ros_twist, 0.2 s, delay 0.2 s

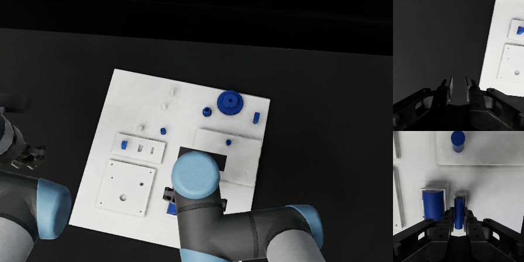R 430 -25 46, 0 1 -100, -13 -99 -1, 13. L 470 311 165, 0 0 -100, 0 -100 0, 21. Camera 248 -43 1069, 32 2 -95, 8 -100 0

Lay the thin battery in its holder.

right_twist: {linear: {x: 0.000, y: -0.002, z: 0.000}, angular: {x: -0.03, y: -0.01, z: -0.03}}
right_gripper: {position: 0.028}
left_twist: {linear: {x: 0.000, y: 0.000, z: 0.000}, angular: {x: 0.00, y: 0.00, z: 0.00}}
left_gripper: {position: 0.021}
